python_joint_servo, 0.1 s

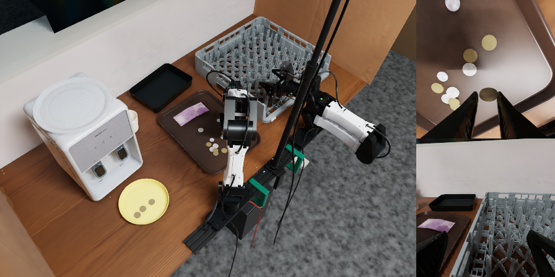R joints -1 1 1 -5 -8 1, 242 -233 188, 99 11 -8, 11 -99 -2, 93. L joints -49 99 62 -47 1 -4, 215 9 66, 8 -10 -99, -69 -72 1, 23. Camera -302 672 1134, 42 -42 -80, -70 -71 1
right.servo_j([-0.013, 0.017, 0.016, -0.081, -0.138, 0.018])
right.gripper.move(0.093)
left.servo_j([-0.856, 1.721, 1.079, -0.819, 0.019, -0.078])
left.gripper.move(0.023)

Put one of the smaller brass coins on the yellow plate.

left.servo_j([-0.760, 1.648, 0.985, -0.846, 0.033, 0.032])
left.gripper.move(0.019)
